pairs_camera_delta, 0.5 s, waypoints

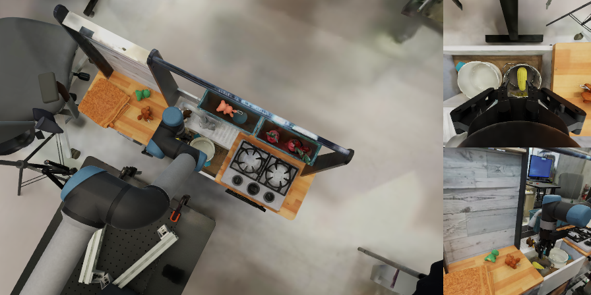R -198 -48 1459, -6 24 97, -89 -46 6, 39. Camera 1615, 0 -12 -99

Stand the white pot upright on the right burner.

position x=+160 y=+78 z=-6 rotation rx=+2.3 ry=+2.0 rz=-2.0 grip=+1
